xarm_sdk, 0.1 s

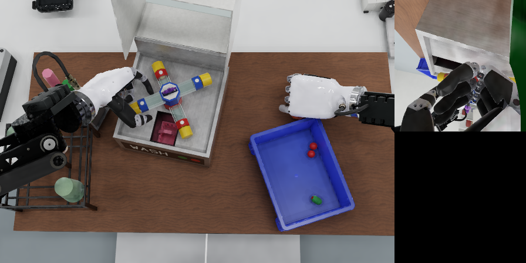R 466 -186 48, -3 9 -100, 8 99 9, 51, tips -57 105 188, -62 177 204, -63 120 151, -83 124 141, -103 129 132. L 429 122 170, -13 -77 -63, 98 0 -20, 46, tips 35 106 188, 38 187 198, 43 127 147, 64 131 139, 85 135 132. Camera 159 4 976, 26 3 -96, 2 -100 -3
right.set_servo_cartesian([466.1, -185.9, 47.5, 175.0, -2.2, 175.7])
right.set_gripper_position(469)
right.move_thumb(-56.5, 105.3, 187.8)
right.move_index(-61.6, 177.1, 203.6)
right.move_middle(-63.1, 119.7, 150.6)
right.move_ring(-83.3, 124.4, 140.8)
right.move_little(-103.3, 129.4, 131.8)
left.set_servo_cartesian([428.6, 122.5, 170.2, -162.1, 48.5, 103.7])
left.set_gripper_position(431)
left.move_thumb(35.3, 106.5, 188.0)
left.move_index(37.9, 186.9, 198.1)
left.move_middle(43.0, 126.7, 146.6)
left.move_ring(64.4, 131.5, 139.5)
left.move_little(85.4, 135.1, 132.3)

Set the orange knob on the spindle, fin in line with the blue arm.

right.set_servo_cartesian([465.1, -184.5, 44.3, 174.9, -2.4, 175.9])
right.set_gripper_position(428)
right.move_thumb(-56.5, 106.1, 187.6)
left.set_servo_cartesian([431.9, 121.4, 171.7, -163.1, 48.7, 103.0])
left.set_gripper_position(395)
left.move_thumb(35.4, 107.1, 188.0)
left.move_index(38.0, 186.1, 198.1)
